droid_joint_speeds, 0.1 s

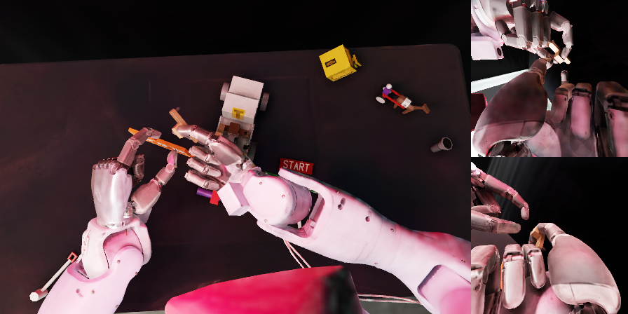R joints 41 -28 28 106 22 -32 2, 444 99 252, 47 76 45, -12 -45 88, 10, tips -47 -80 195, -45 -98 196, -28 -75 101, -8 -76 93, 11 -84 84. L joints 6 -46 57 110 -102 -50 9, 418 127 255, 62 -78 -10, 72 52 45, 31, tips -49 75 196, -47 115 195, -28 79 97, -7 80 91, 12 87 82. Camera 240 24 946, 20 -2 -98, -11 -99 0

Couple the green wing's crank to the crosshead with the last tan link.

[0.00, 0.00, 0.00, 0.00, 0.00, 0.00, 0.00, 1.00, 0.000, 0.000, 0.000, 0.000, 0.000, 0.000, 0.000, 0.000, 0.000, 0.000, 0.000, 0.000, 0.000, 0.000, 0.000, -0.25, 0.38, 0.43, -0.01, -0.27, 0.39, 0.07, 0.66, 0.000, 0.000, 0.000, 0.000, 0.000, 0.000, 0.000, 0.000, 0.000, 0.000, 0.000, 0.000, 0.000, 0.000, 0.000]
